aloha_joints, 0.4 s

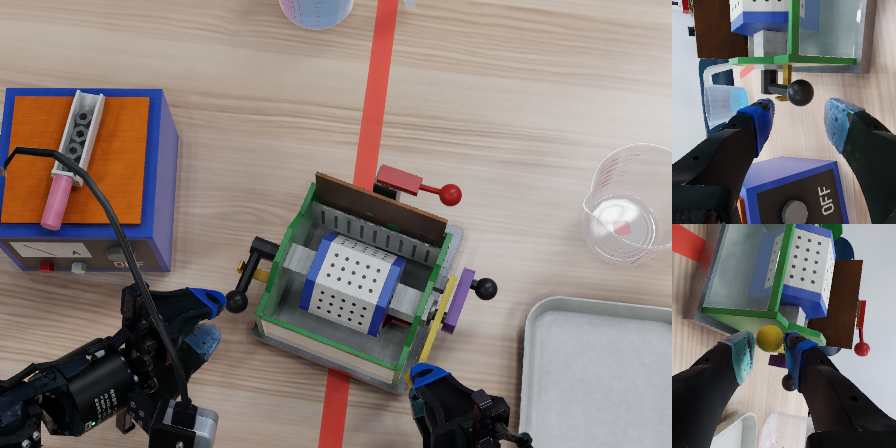R joints -3 43 -61 82 -53 -26 -9, 224 -65 75, 74 56 -37, 39 10 92, 18. L joints -2 -46 53 79 42 15 -12, 255 105 75, 65 -61 -45, -49 12 -86, 33. Camera 57 -20 913, 33 4 -94, 13 -99 0
[-0.035, -0.796, 0.917, 1.373, 0.737, 0.262, -0.206, 0.36, -0.058, 0.745, -1.062, 1.424, -0.922, -0.461, -0.163, 0.20]

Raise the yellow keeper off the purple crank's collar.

[-0.035, -0.796, 0.917, 1.373, 0.737, 0.262, -0.206, 0.35, -0.007, 0.902, -1.009, 1.680, -0.644, -0.175, -0.103, 0.20]
